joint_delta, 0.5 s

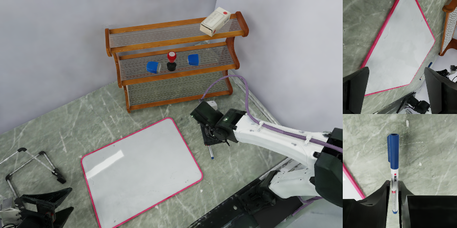R joints 18 89 53 -40 11 35, 266 -228 44, 27 -11 -95, -33 -94 2, 9. L joints 23 89 50 -27 42 -31, 322 304 104, 57 -49 -66, 46 -47 75, 80. Camera 153 10 767, 36 -21 -91, -51 -86 0

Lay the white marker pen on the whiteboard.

R692684746407540694491 L508476542387508527501
